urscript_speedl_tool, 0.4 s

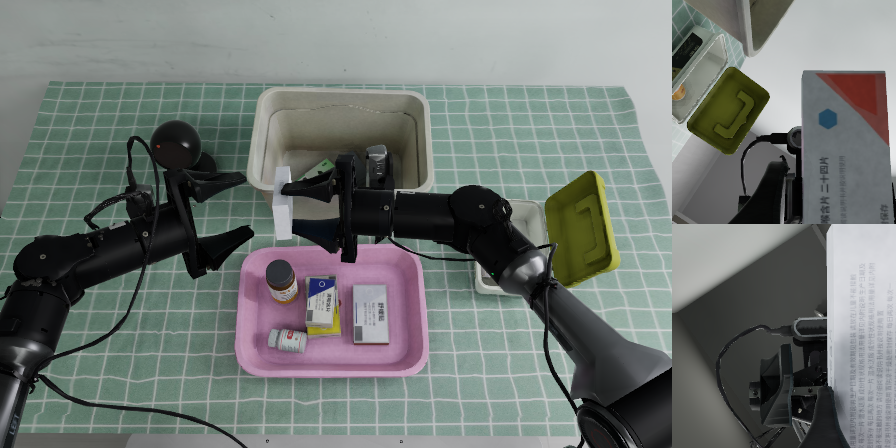R -56 537 304, -98 14 14, 5 86 -50, 48. L -126 540 307, 81 27 52, -3 -87 49, 74. Camera 862, 0 89 46, 100 0 0

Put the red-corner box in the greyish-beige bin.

speedl(in_tool([0.000, -0.001, 0.001, 0.00, 0.00, 0.00]), a=5) # right
rq_move(148) # right
speedl(in_tool([-0.003, -0.001, 0.036, -0.01, 0.00, -0.04]), a=5) # left
rq_move(70) # left
